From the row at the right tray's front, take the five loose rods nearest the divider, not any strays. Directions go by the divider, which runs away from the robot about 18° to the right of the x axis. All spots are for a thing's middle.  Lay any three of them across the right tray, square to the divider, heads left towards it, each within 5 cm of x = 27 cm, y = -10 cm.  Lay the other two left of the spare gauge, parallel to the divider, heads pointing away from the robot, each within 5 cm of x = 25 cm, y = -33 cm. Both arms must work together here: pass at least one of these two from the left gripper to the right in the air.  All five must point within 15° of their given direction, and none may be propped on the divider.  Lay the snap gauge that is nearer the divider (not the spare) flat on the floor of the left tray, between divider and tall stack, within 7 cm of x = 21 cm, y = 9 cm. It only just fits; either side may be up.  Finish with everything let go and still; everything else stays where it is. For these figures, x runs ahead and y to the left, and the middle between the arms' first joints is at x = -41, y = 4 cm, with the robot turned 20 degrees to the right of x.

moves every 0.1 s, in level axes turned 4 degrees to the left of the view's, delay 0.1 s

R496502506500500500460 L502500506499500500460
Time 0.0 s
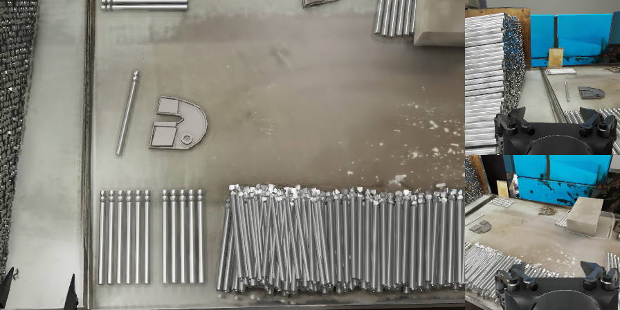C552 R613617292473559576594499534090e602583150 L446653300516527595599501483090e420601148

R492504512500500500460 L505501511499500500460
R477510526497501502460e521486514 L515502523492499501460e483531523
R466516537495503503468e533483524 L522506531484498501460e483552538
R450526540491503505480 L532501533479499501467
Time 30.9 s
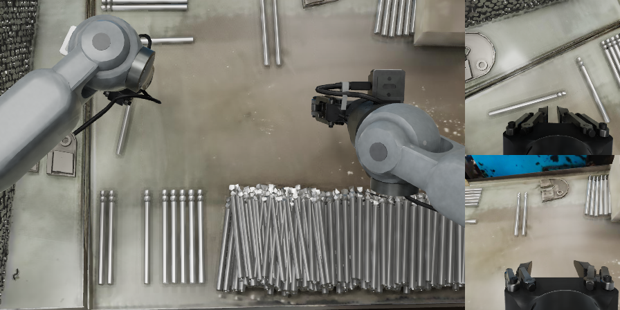C552 R560656360494584553600508499070e627557262 L478668373498597525551479583017e409600296

L489496431495535505500
L488500431495534505500
L488502432495534505500
L489506432495534506500e472484483
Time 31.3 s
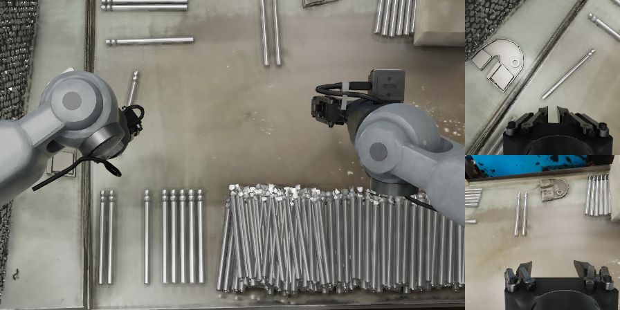C552 R560656360494584553600508499070e627557262 L473667351502598519583488555017e394597289

L488508433495534506500e475482485
L489512440495531505500
L490516448495526504500
L494517466497516503500
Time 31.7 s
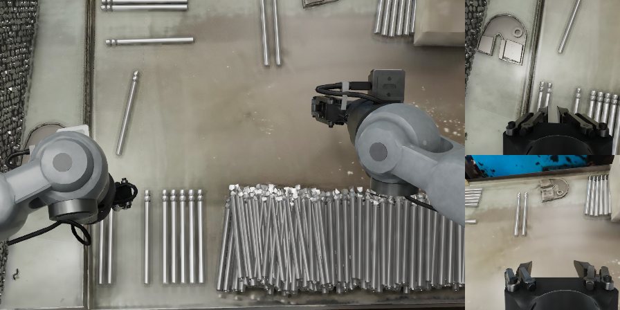C552 R560656360494584553600508499070e627557262 L469670325501599512599497512017e384592282

L496516481498508501500e496488501
L499509492499503500500e498487504
L496502498
hold
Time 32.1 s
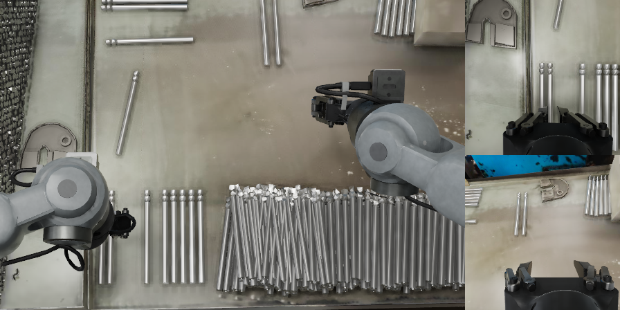C552 R560656360494584553600508499070e627557262 L467676316501600508600500496017e382589281

L499500498
L499501498
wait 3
L499505499
L500510499
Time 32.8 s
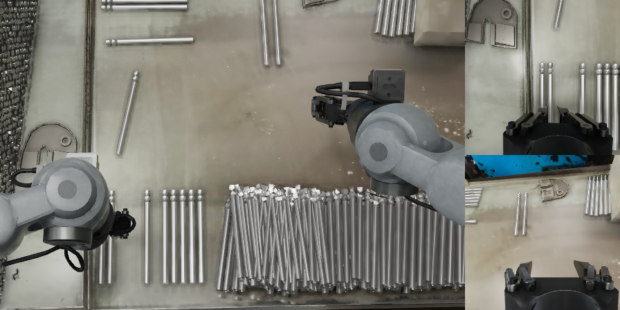C552 R560656360494584553600508499070e627557262 L467676316501600509600500496017e382589281

L500512499
L500511499e503490507
L500509499e503487508
L498507501
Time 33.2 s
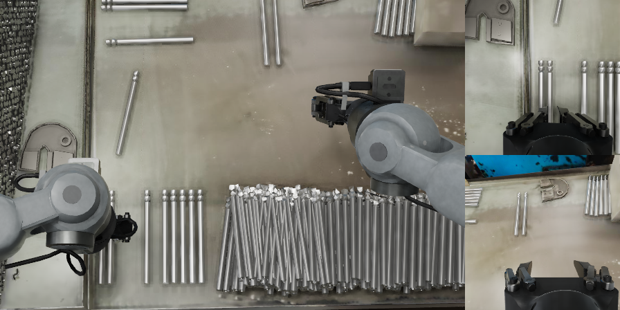C552 R560656360494584553600508499070e627557262 L467680316501600508600499496017e383588282

L499505501500500501483
L500502501500500500483
L501501500500500500491
L500501500500500500491
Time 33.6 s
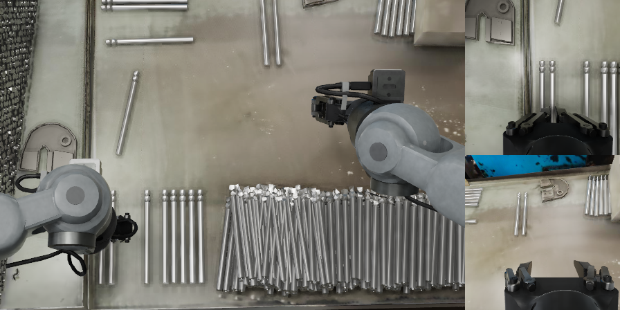C552 R560656360494584553600508499070e627557262 L467681316500600509600500496010e383587283

L500501500500500500491
L501494501500499500491
L501488503
L505477519502491498491
L508470533504483497491e505484510
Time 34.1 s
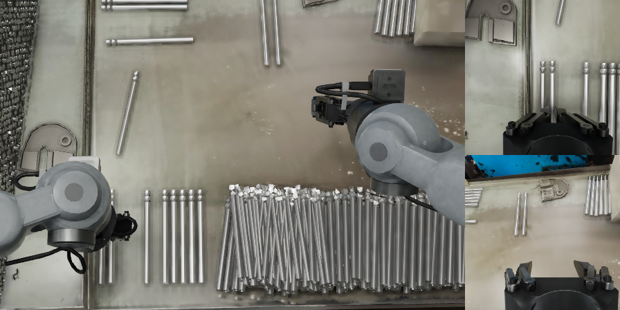C552 R560656360494584553600508499070e627557262 L467678317500600508600500500010e384586283

L511472551505474496491e511488514
L512477560506469496491
L512485564506467495491
L513489564505467494491
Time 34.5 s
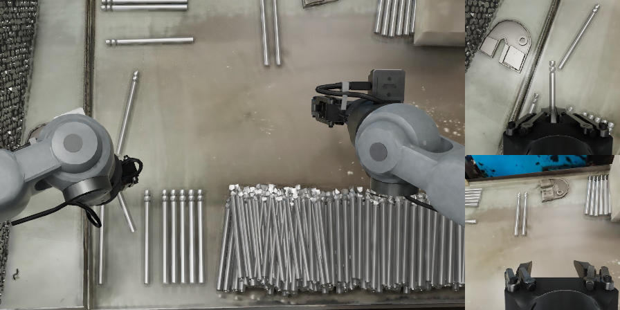C552 R560656360494584553600508499070e627557262 L471670333501599514595494531010e387583288

L513495565505467494491
L513499564505467495491e532525515
L512503562505467495491e536530514
L513506561504466493491
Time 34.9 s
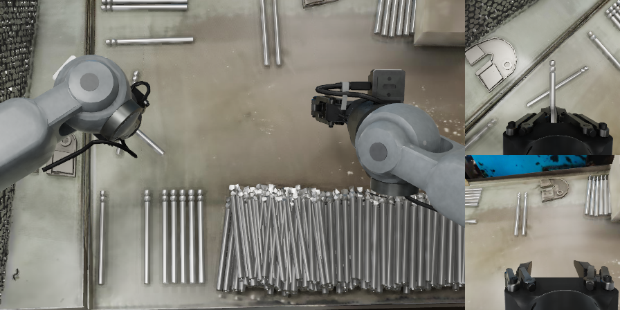C552 R560656360494584553600508499070e627557262 L477667361499597524566482573010e400588296

L511510562505466494491
L511513563505466495491
L509521554504470495491e554527509
L506525548503474496491e555529504
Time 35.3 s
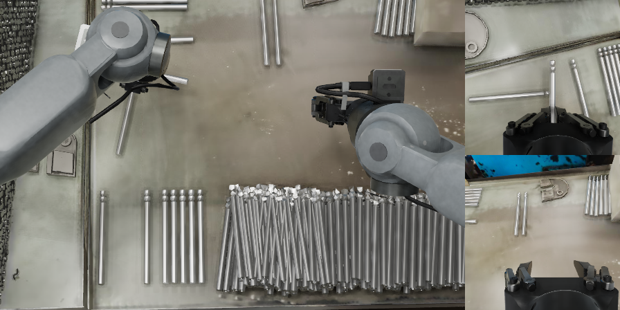C552 R560656360494584553600508499070e627557262 L483670386495595530524472593010e417596302

L503527528501482497491
L501522515500490498491
L498515507500496499491
L498511503
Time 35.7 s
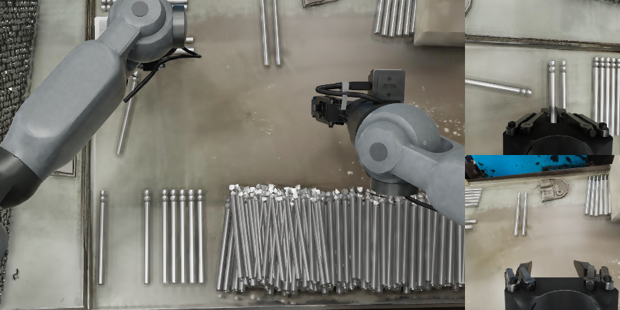C552 R560656360494584553600508499070e627557262 L485678396492595531504469595010e432603302

L501505500
L501502500e504505498
Le504504498
L502500499
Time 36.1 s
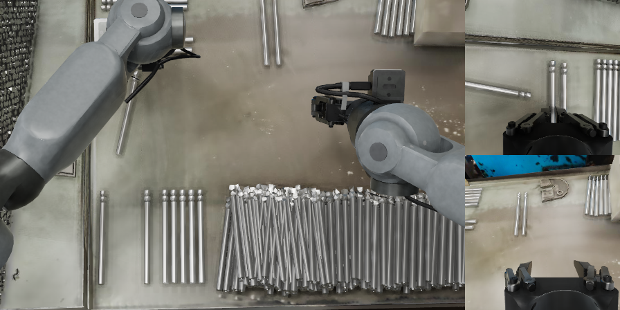C552 R560656360494584553600508499070e627557262 L484681397492595531503469595010e433605302

hold
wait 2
L501500500500499500514
L501500500500499500507
L501500500500500500505
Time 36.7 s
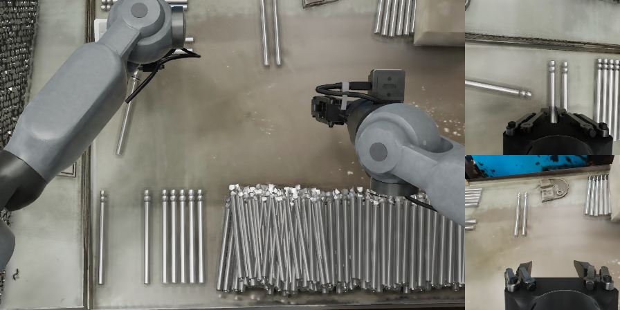C552 R560656360494584553600508499070e627557262 L484681397492595531502469595011e433605302

hold
hold
hold
L499494497499501500500
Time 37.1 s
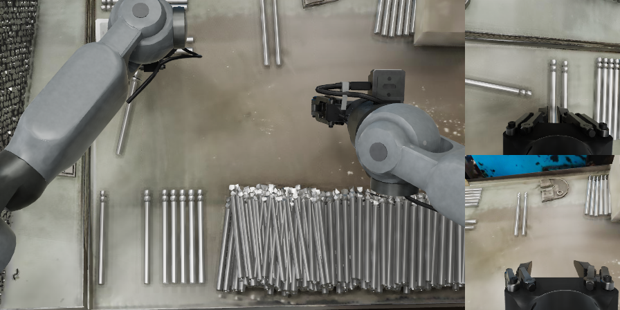C552 R560656360494584553600508499070e627557262 L484681397492595531502469595017e433605302

L499488494499502500500
L495478480498510502500
L493474465497518504500
L489475451496526506500
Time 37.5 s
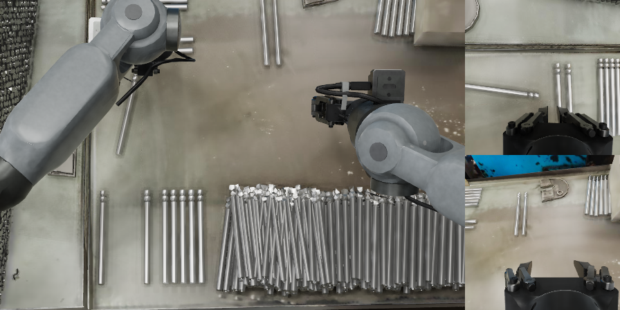C552 R560656360494584553600508499070e627557262 L483677393492595529507472596017e429604302

L490479442494532507500
L489485438493534508500
L488488439493534508500
L488492438493534508500
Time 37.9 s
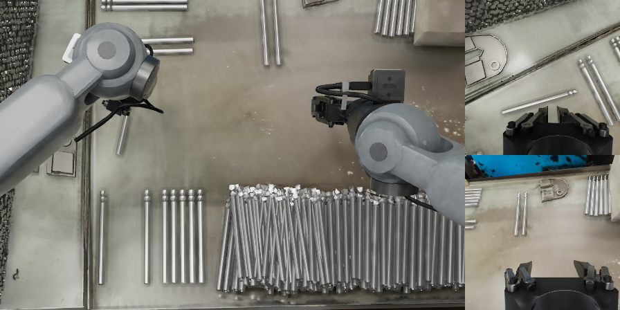C552 R560656360494584553600508499070e627557262 L476669369493597522553485583017e408598297

L487495439493533508500e466471491
L486498439493534508500
L485500440493534508500
L484504439493533508500
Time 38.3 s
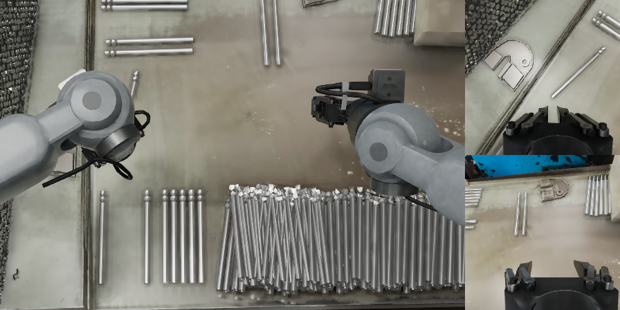C552 R560656360494584553600508499070e627557262 L470667345491598515587500550017e395589292

L484506439493533508500
L486512445493530507500e487483494
L488516451493526506500e492486497
L492516468496516504500
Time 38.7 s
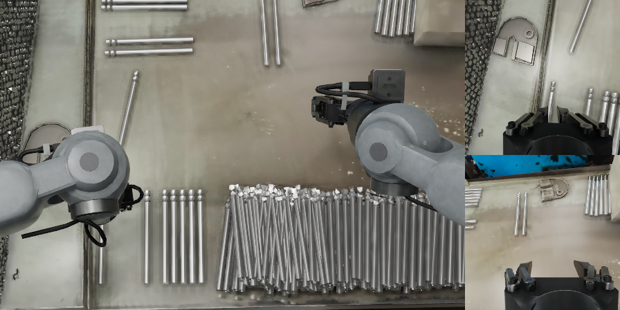C552 R560656360494584553600508499070e627557262 L464671323487599510599512508017e389583289

L496515483498508502500
L499509493499503501500e502493503
L500504496e502491504
hold
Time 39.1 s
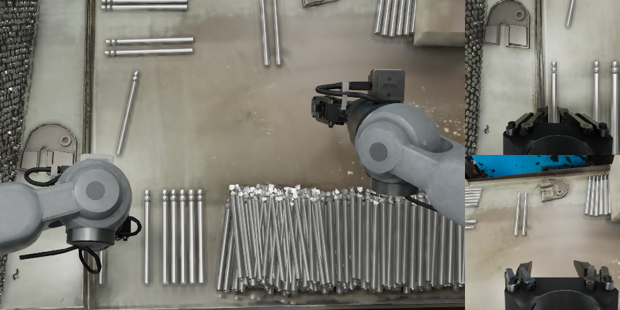C552 R560656360494584553600508499070e627557262 L463675316485598509599516496017e388581289

hold
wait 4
L500505500
L500510500500500498500
L499512499
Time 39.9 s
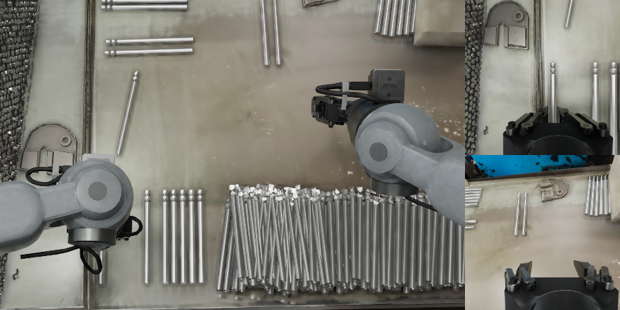C552 R560656360494584553600508499070e627557262 L463676316486598510599515496017e389580290

L498511499e502490504
L499510500e505487507
L498507502
L498505501500500500483
